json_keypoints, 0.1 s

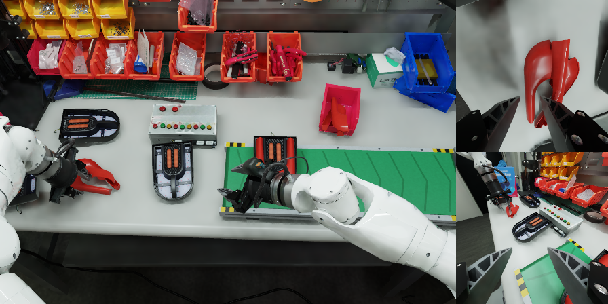R 464 6 135, 46 72 -52, 84 -54 -1, 60. L 528 403 30, 18 -22 -96, 95 -22 23, 34. Camera -9 -12 965, 56 2 -83, -2 -100 -4
{"right": {"points": [409.5, -81.3, 196.7, 430.6, 27.1, 135.1, 498.1, -15.9, 134.5]}, "left": {"points": [505.7, 429.3, 144.8, 553.2, 397.3, 35.9, 501.9, 409.1, 23.5]}}

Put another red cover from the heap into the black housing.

{"right": {"points": [409.6, -81.5, 196.6, 430.8, 26.9, 135.0, 498.2, -16.1, 134.5]}, "left": {"points": [508.1, 426.6, 137.1, 555.7, 395.0, 28.1, 503.8, 407.0, 15.7]}}
